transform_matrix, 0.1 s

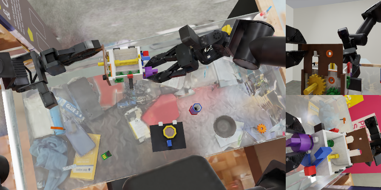R 417 -63 50, -2 87 -49, 97 -11 -23, 39. L 507 85 153, 14 -99 1, 1 -1 -100, 14. Camera 167 23 961, 20 -5 -98, -24 -97 0
right matrix: 0.248 0.969 -0.018 0.417 0.476 -0.105 0.873 -0.063 0.844 -0.225 -0.487 0.050; gripper: 0.039
left matrix: -0.990 0.007 0.143 0.507 -0.143 -0.005 -0.990 0.085 -0.007 -1.000 0.006 0.153; gripper: 0.014

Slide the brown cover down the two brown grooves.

right matrix: 0.248 0.968 -0.018 0.417 0.477 -0.106 0.873 -0.063 0.843 -0.226 -0.488 0.050; gripper: 0.000
left matrix: -0.989 0.006 0.144 0.507 -0.145 -0.003 -0.990 0.085 -0.005 -1.000 0.003 0.141; gripper: 0.000
